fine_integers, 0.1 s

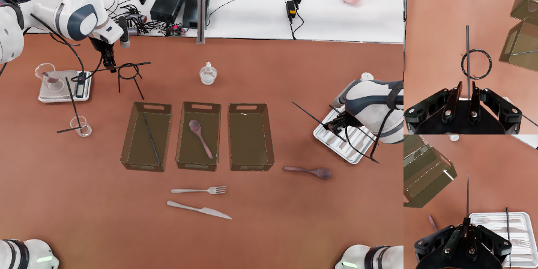R 465 -467 112, 22 26 -94, 71 -70 -3, 6. L 698 347 132, -1 -1 -100, -98 -22 2, 31. Camera -5 5 961, 45 -1 -89, 1 -100 2
46548,-46677,11201,-27214,-11310,-4541,556,69818,34696,13236,24411,-19532,-103,3098

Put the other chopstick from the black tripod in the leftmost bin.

45600,-43577,12404,-27622,-11019,-4780,49,69605,34819,13027,24641,-19566,177,29
